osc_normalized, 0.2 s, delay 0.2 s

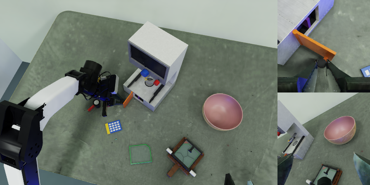R 229 -252 200, 93 23 -30, 3 -84 -54, 88. L 438 156 31, 11 -62 -78, -98 -19 1, 13. Camera 159 7 787, 40 10 -91, 24 -97 -1

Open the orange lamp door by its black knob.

[0.000, 0.000, 0.000, 0.000, 0.000, 0.000, -1.00, 0.066, 0.042, 0.000, 0.004, 0.009, -0.212, 0.78]
